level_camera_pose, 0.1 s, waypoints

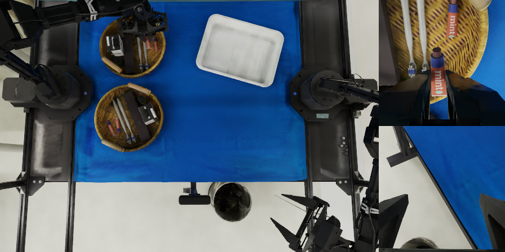R 262 754 -144, -73 54 41, 49 0 87, 69. L -139 844 407, 1 100 1, 99 -1 12, 12. Camera 958, 1 99 12, 100 -1 0
R565689214427554541549500587069 L465711352501600501599499512012

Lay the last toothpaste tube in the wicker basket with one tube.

R566689214427554542549499587070 L463725354499600500599501512000
